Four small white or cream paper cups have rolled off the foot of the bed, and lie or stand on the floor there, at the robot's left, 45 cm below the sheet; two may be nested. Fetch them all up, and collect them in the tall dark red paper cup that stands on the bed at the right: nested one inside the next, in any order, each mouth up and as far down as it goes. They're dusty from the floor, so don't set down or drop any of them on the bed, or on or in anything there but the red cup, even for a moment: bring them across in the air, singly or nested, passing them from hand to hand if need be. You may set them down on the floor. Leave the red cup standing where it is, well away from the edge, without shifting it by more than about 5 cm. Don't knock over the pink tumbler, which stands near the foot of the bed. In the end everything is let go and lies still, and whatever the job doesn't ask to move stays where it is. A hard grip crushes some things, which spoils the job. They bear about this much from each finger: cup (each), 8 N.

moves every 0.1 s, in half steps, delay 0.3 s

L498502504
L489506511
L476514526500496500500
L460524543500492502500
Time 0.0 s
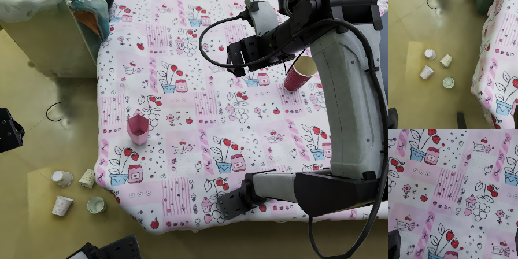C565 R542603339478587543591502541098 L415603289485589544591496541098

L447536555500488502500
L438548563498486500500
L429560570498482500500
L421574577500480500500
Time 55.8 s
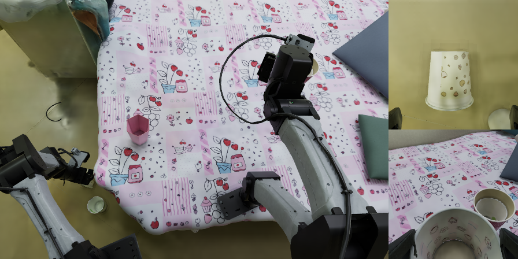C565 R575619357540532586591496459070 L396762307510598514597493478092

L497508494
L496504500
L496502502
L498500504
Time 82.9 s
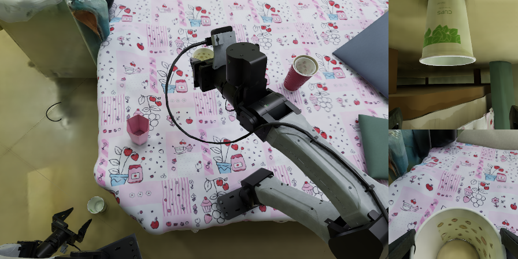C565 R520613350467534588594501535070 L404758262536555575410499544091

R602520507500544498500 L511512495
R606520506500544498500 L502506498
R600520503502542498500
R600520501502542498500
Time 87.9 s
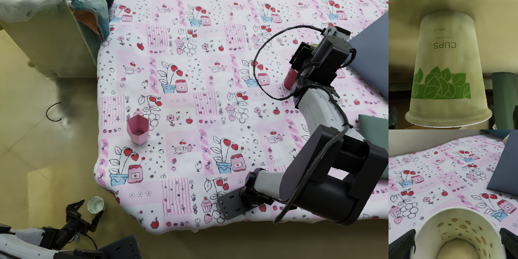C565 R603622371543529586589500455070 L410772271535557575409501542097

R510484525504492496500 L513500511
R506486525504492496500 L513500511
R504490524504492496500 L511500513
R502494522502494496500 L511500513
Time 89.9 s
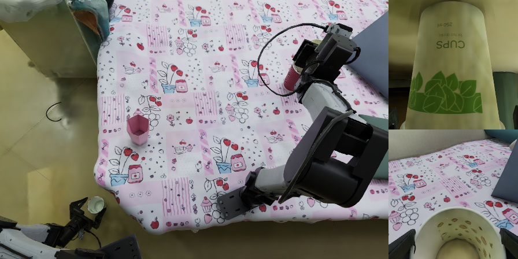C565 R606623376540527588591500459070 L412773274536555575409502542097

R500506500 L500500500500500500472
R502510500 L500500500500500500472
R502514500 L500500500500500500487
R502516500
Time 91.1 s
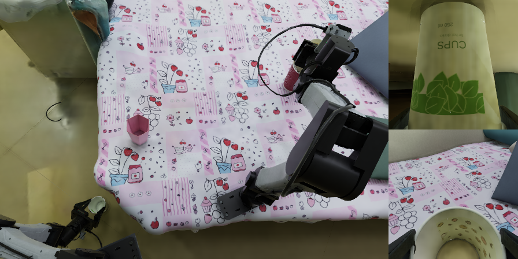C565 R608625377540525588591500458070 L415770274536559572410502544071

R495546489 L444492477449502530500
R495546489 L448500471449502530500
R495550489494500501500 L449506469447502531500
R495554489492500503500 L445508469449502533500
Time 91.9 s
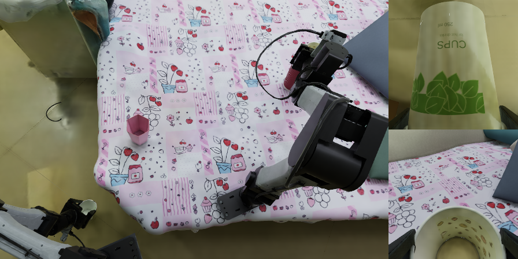C565 R608630378540524588591500458070 L405767269520590537415497552071

R495526488 L445508469448500539500
R495526488 L445510469450500542500
R495526488 L449514467450500542500
R495520491 L455518464450500540500
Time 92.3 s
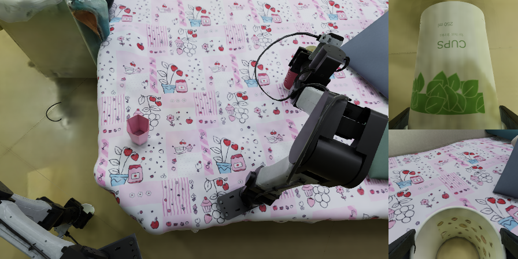C565 R608631378540525588591500458070 L403770266508598516417498556071

R498510496 L463524461448500537500
L474526455448498537500
L478522458453498536500
L480520460455498532500
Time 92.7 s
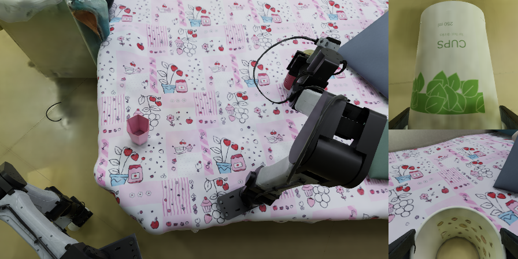C565 R607634376540527588591499458070 L398773264492600495420496560071

L477518466463498527500
L474516474472498526500
L476512478478500520500
L482506480482500516500
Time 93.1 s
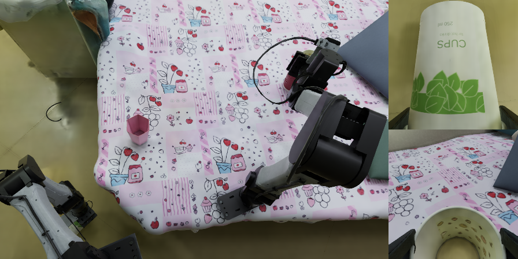C565 R607634376540527588591499458070 L399778260480595476421499562071

L483506484485500513500
L485508487487500509500
L487510487489500509500
L487510487491500507500
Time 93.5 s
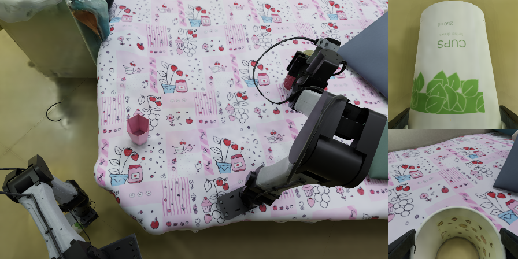C565 R607634376540527588591499458070 L398780259475592471421498562071

L489504487491500507500
L489500487491500507500
L489498487491500507500
L489498487491500507500
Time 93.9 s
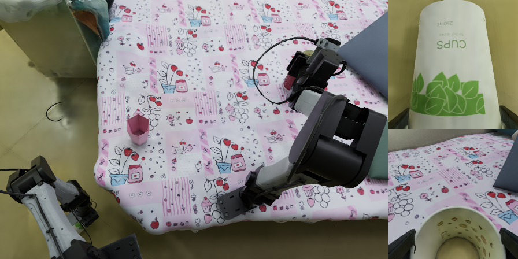C565 R607634376540527588591499458070 L398782258475592470421498561071

L489498487491500507500
L489498487491500507500
L489498489491500505500
L491498489493500505500
L495498491
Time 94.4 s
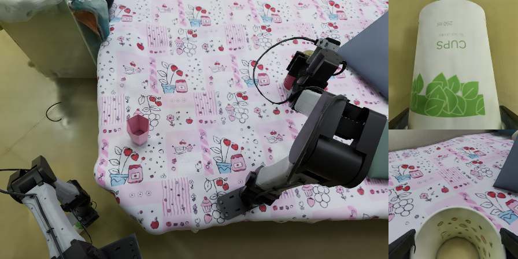C565 R607634376540527588591499458070 L398782258474591469421498562071

L496500496
L498500502
L498500504
L499500506
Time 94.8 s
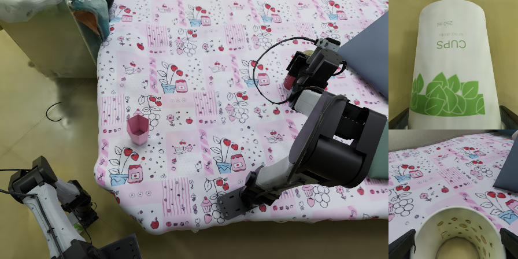C565 R607634376540527588591499458070 L397782257471590466422499562071

L500500504
L500500504
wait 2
L502500504
L502500504
hold
R500500500500500500520 L500500502502500498527
R500500500500500500520 L500500502500500498527
R500500500500500500510 L502498502500500498513
L498498504
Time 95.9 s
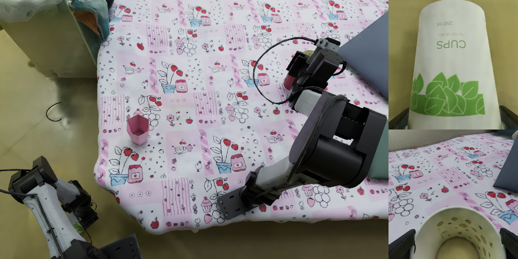C565 R607634376540527588591499458080 L397782257472590466421499562085

L496502498505500490500
L493508491508498481500
R496494496 L491512487515498469500
R495488491 L487512489519500464500
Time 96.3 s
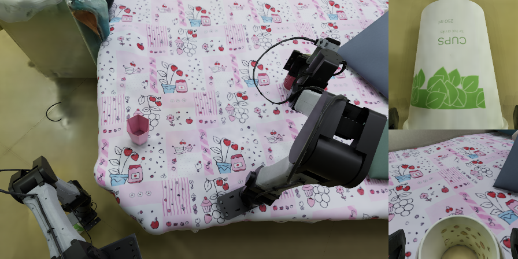C565 R607634376540527588591499458090 L397783257473590467421499562097

R491478485 L489510493526504462500
R490468481 L488508499532506463500
R486450477 L486504503537506465500
R484444474 L481502506541508468500
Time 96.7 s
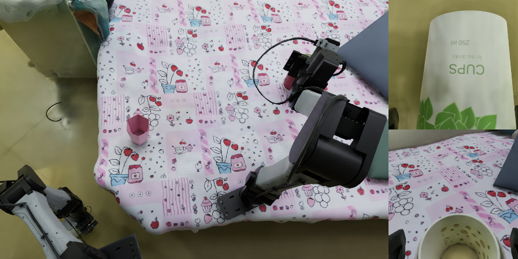C565 R607636376540529587591499458090 L396785252490596473418508557097

R484446472 L479498508542508476500
R486450475 L479494512542508482500
R486458479 L485492511535508485500
R489466485 L485492513527508490500
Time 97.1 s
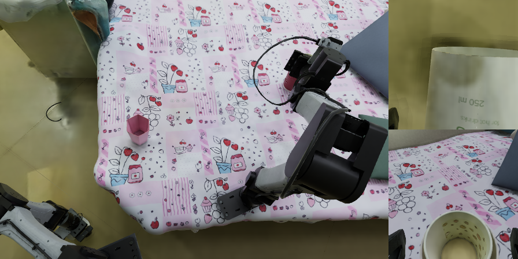C565 R605630372540528587591499458090 L395787250508599490419512557097

R491474491 L479492512527506494500
R492480495 L477490508529504495500
R494482495 L478490502531502495500
R494482495 L482490502524504496500
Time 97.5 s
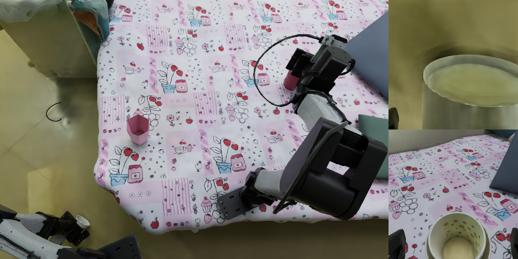C565 R604627370540528587591499458090 L394787249514599503420509559097

R494482495 L484490505524504498500
R496482498 L484490505526504498500
R498490498 L484490503522502500500
R500494500 L486492505516504501500
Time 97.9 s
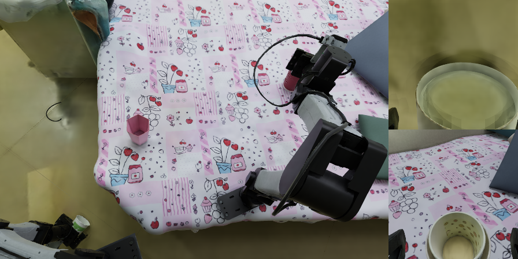C565 R604626369540528587591499458090 L392786248517597515420505559097

R500496500 L493494507510504501500
L493496507506504501500
R500496502 L493496505
L494496503
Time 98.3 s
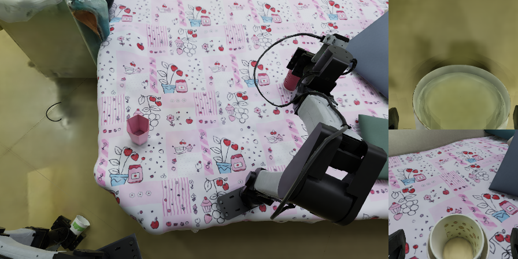C565 R604625369540527587591499458090 L391786248517596522420501559097

R500496502 L494496503
L494498501
L494498501
L494498499
